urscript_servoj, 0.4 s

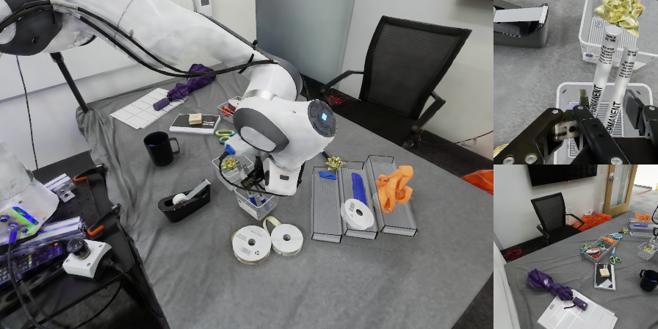R joints -26 52 -16 -79 34 99 24, 540 -299 90, -10 54 -83, 98 19 0, 41. Camera 266 -730 624, 39 63 -68, 82 -57 -5
servoj([-0.4466, 0.9007, -0.2850, -1.3750, 0.5912, 1.7337, 0.4216])
rq_move(136)

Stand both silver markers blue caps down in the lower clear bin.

servoj([-0.4811, 0.8974, -0.2950, -1.2706, 0.5702, 1.6301, 0.4456])
rq_move(137)
